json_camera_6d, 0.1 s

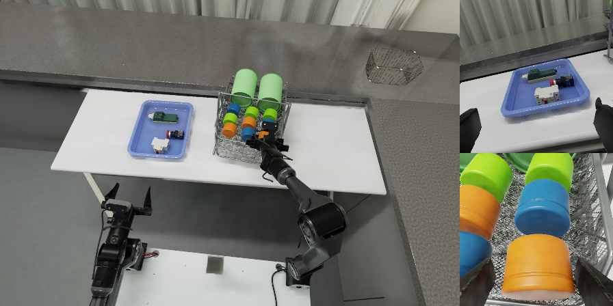R 139 -58 997, 3 -38 92, 99 16 3, 66. L -330 124 873, 7 -80 60, 97 19 15, 100. Camera 1011, 2 -52 -85
{"right": {"position": [0.139, -0.058, 0.997], "rotation": [0.161, -0.910, -0.382, 0.986, 0.162, 0.030], "gripper": 0.066}, "left": {"position": [-0.330, 0.124, 0.873], "rotation": [0.229, -0.573, -0.787, 0.971, 0.190, 0.145], "gripper": 0.100}}

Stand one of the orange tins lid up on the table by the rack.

{"right": {"position": [0.139, -0.058, 0.997], "rotation": [0.162, -0.910, -0.382, 0.986, 0.162, 0.032], "gripper": 0.040}, "left": {"position": [-0.330, 0.124, 0.873], "rotation": [0.229, -0.573, -0.787, 0.971, 0.190, 0.145], "gripper": 0.100}}
